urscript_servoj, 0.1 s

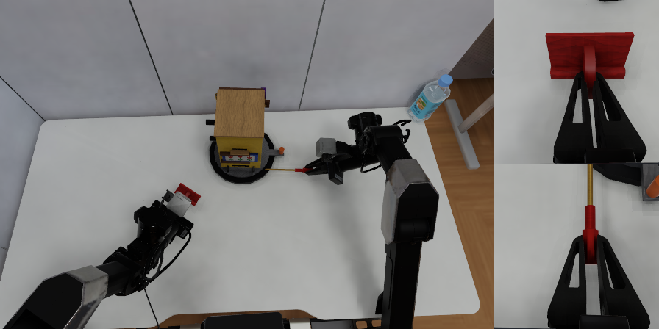R joints 1 136 -116 63 50 -81, 430 -192 63, 6 77 -64, 100 -9 -1, 13. L joints -32 99 -32 -37 9 16, 354 146 64, 79 -29 -54, -51 -80 -31, 8. Camera 72 -12 879, 42 -1 -91, -5 -100 -1
servoj([0.0204, 2.3762, -2.0316, 1.0980, 0.8746, -1.4209]) # right
rq_move(221) # right
servoj([-0.5501, 1.7274, -0.5534, -0.6416, 0.1630, 0.2790]) # left
rq_move(235) # left

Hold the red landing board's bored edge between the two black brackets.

rq_move(255) # right
servoj([-0.6556, 1.8308, -0.5276, -0.8446, 0.3068, 0.1536]) # left
rq_move(255) # left
